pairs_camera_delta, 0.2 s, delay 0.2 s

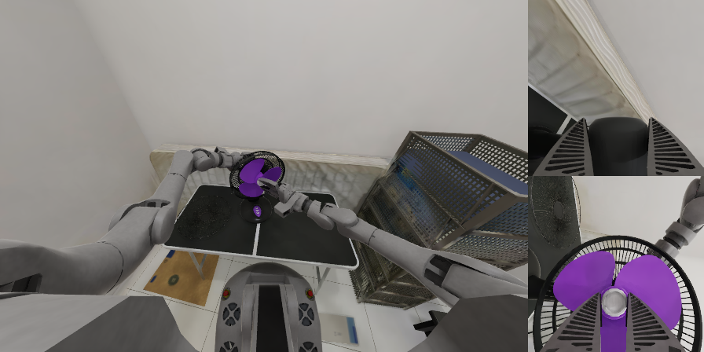R -8 39 760, -75 -35 56, -16 -73 -66, 41. L -88 -84 897, 51 -5 86, 55 -75 -37, 96. Base. Camera 811, 0 -78 -62

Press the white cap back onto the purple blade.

R: position x=-3 y=-4 z=+6 rotation rx=+0.0 ry=+0.0 rz=-0.1 grip=-11 | L: position x=+0 y=+1 z=+0 rotation rx=-0.1 ry=+0.0 rz=+0.1 grip=-9 | base forward=+0 left=+0 turn_left=+0.0
